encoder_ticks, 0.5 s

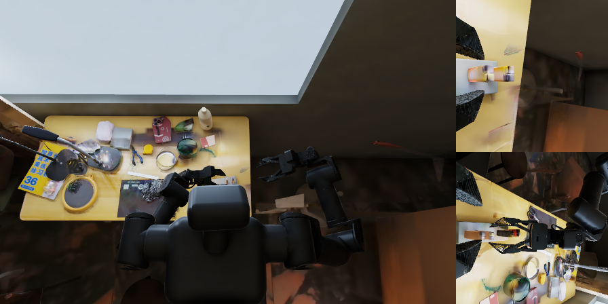R joints 6 -45 2 -109 -13 3 86, 300 -174 247, -14 84 -52, 99 16 0, 47. L joints 7 20 -27 -109 -24 25 -59, 305 -23 84, 11 -73 -67, -99 -14 0, 44. Camera 7 -22 1380, 33 -1 -94, 0 -100 1
2121,1537,2068,812,1901,2082,3027,47,2126,2270,1745,806,1773,2329,1379,44

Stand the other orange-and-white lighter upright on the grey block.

2121,1537,2068,812,1901,2082,3027,48,2198,2379,1863,599,1842,2413,1291,48
